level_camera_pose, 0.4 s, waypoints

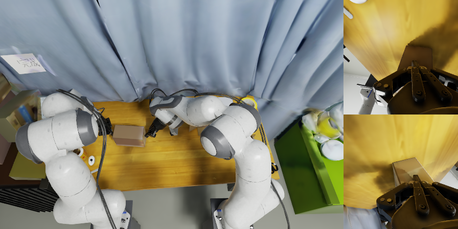R -139 1120 550, -62 75 -23, -6 -34 -94, 0. L -340 1112 555, 47 85 -21, 10 19 98, 0. Camera 1202, 0 85 53, 100 0 0
R465780387438575477494466406000 L415778389547585479510519598000

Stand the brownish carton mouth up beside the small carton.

R463774387438575478492465407000 L417773390548585481508517598000
